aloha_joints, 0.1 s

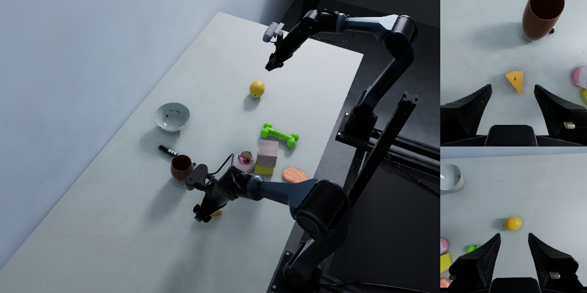R joints -3 83 -60 3 45 -4, 348 -311 175, 47 1 -88, 1 -100 -1, 54. L joints -12 86 -43 -2 33 0, 303 241 80, 35 -6 -94, -17 -99 0, 86. Camera 37 678 1064, 27 -52 -81, -89 -46 0
[-0.216, 1.502, -0.754, -0.033, 0.570, 0.005, 0.87, -0.050, 1.441, -1.051, 0.049, 0.794, -0.076, 0.54]

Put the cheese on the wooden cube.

[-0.217, 1.536, -0.746, -0.035, 0.526, 0.007, 0.85, -0.052, 1.441, -1.051, 0.051, 0.794, -0.076, 0.54]
